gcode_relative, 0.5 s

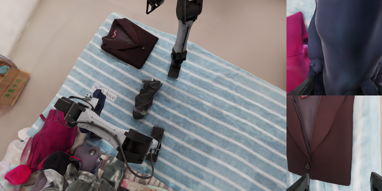R 258 -502 367, 41 31 -86, -22 -88 -42, 69. L 389 230 351, 21 11 -97, -97 -6 -22, 49. Camera 99 181 1073, 6 -20 -98, -96 -29 0

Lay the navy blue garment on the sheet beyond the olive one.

T1 G91 G1 X0.0 Y0.0 Z0.0 A0.0 B0.0 C0.0 S69.6
T2 G91 G1 X-13.5 Y-92.9 Z-53.6 A-0.2 B-0.2 C-11.2 S9.5
